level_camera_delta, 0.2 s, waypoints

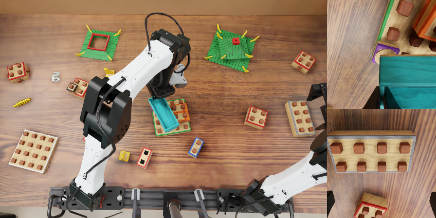R 479 722 264, -14 99 -2, 6 -1 -100, 94. L -37 745 336, -21 97 -14, 46 -3 -89, 4. Camera 837, -1 93 36, 100 1 0

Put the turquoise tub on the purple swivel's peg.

R500501500499500500501 L494499503502497501496
